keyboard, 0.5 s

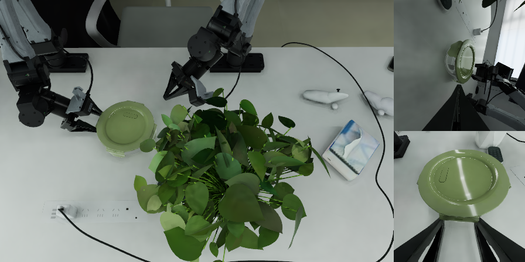R -291 775 429, 78 62 -10, -15 3 -99, 53. L -78 708 478, -70 55 -45, -50 -83 -23, 0. Camera 834, 1 89 46, 100 -1 0

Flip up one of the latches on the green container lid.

R> d50 s4 q19 x12 L> a8 f10 s9 k2 j1
